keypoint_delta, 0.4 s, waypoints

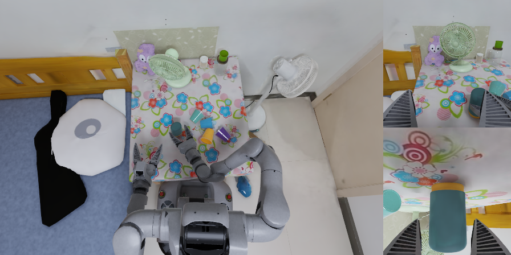R -65 1287 437, -43 36 83, -89 1 -46, 90. L -202 1120 299, 3 35 94, 100 0 -4, 119. Camera 1363, 1 94 33, 100 -1 0

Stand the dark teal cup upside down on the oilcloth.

R518452463508499506487497495
